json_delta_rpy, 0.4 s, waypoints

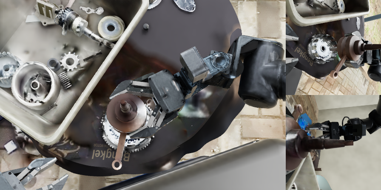R 260 31 141, -17 98 1, 98 17 -6, 75. L 201 184 132, 26 -72 -64, -94 -34 0, 32. Camera 157 22 797, 20 -7 -98, -31 -95 0

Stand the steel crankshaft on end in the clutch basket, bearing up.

{"right": {"position": {"x": 0.2, "y": 0.6, "z": -8.0}, "rotation": {"roll": 0.0, "pitch": 0.0, "yaw": 0.1}, "grip": 0.31}, "left": {"position": {"x": -0.1, "y": 0.0, "z": 0.0}, "rotation": {"roll": 0.0, "pitch": -0.1, "yaw": 0.0}}}
